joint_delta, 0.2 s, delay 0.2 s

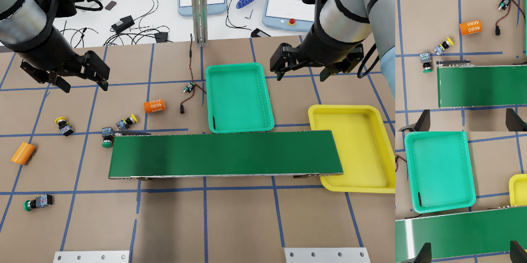R joints 93 -97 92 -97 -91 9, 489 -224 393, 19 -2 -98, -9 -100 1, 89. L joints -87 -86 -87 -95 87 4, 479 256 397, 6 -4 -100, -2 -100 4, 88. Camera 184 -18 792, 41 5 -91, -1 -100 -6

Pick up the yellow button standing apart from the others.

L567439459594506469500
